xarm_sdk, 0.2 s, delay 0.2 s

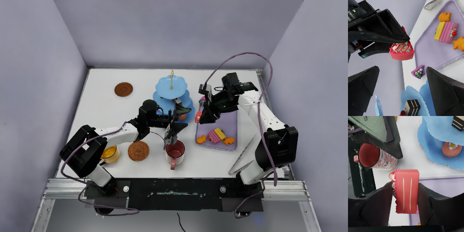R 275 -120 188, -3 81 -58, 91 -22 -36, 40. L 270 -53 195, -1 -99 -12, -34 12 -93, 87. Camera -165 19 933, 52 -1 -86, 0 -100 2
right.set_servo_cartesian([275.5, -120.3, 187.6, -148.3, -46.6, 52.1])
right.set_gripper_position(368)
left.set_servo_cartesian([270.1, -52.9, 194.6, -97.6, -19.6, -178.1])
left.set_gripper_position(802)

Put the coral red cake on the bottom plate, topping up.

right.set_servo_cartesian([275.6, -120.6, 187.3, -148.3, -46.6, 52.1])
right.set_gripper_position(0)
left.set_servo_cartesian([274.4, -79.6, 195.0, -98.3, -20.8, -177.9])
left.set_gripper_position(795)
